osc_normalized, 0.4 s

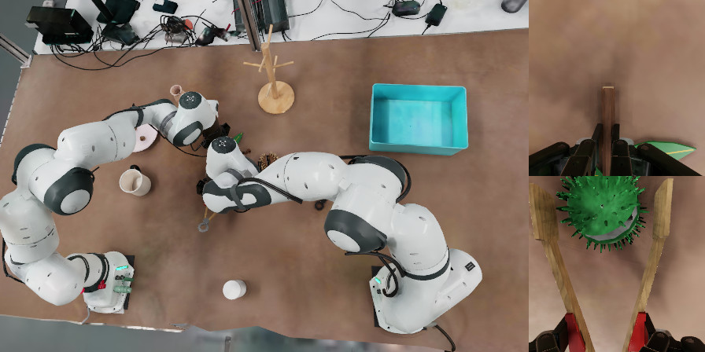R 254 110 93, -29 30 -91, -32 -92 -20, 73. L 521 130 19, 0 -1 -100, 68 -74 1, 14. Camera 31 -244 1247, 27 15 -95, 4 -99 -14

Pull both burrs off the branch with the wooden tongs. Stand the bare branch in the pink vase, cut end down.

[-0.002, -0.001, -0.003, 0.000, 0.000, 0.000, -0.65, 0.000, 0.000, 0.000, 0.000, 0.000, 0.000, 1.00]
